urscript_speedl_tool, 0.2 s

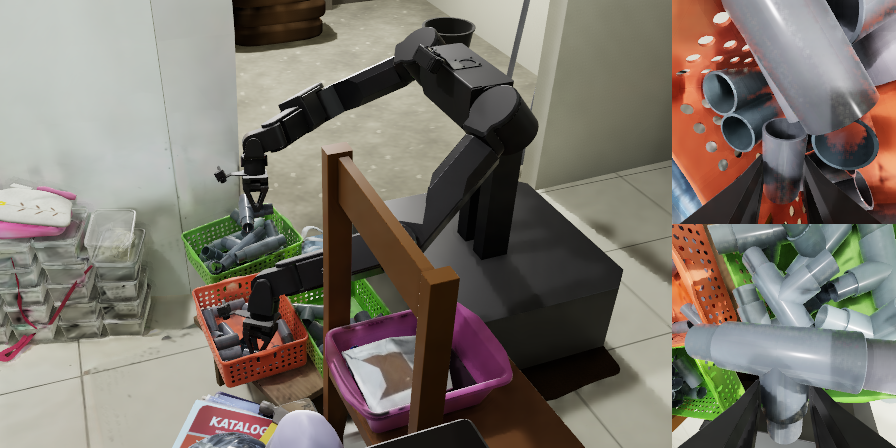R -215 1093 1683, 2 95 -31, -14 31 94, 36. L -182 1225 1257, -14 91 -38, 15 40 90, 29. Camera 1279, 0 56 83, 100 0 0

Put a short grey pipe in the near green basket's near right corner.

speedl(in_tool([0.002, 0.014, 0.058, -0.14, 0.12, 0.38]), a=5) # right
rq_move(254) # right
speedl(in_tool([0.004, -0.023, -0.164, -0.25, 0.00, -0.16]), a=5) # left
rq_move(255) # left
